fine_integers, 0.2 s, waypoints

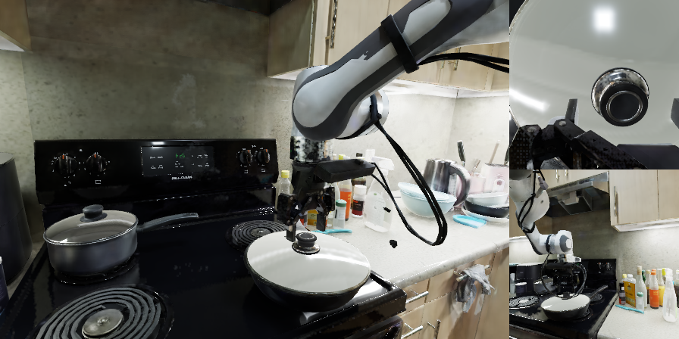R 592 136 170, -1 -1 -100, -16 99 -1, 88. Camera 165 474 422, 88 -43 -20, -43 -90 3
59193,13613,16950,2587,-31171,158,8760

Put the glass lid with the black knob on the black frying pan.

58923,13553,19308,2580,-31061,95,8760
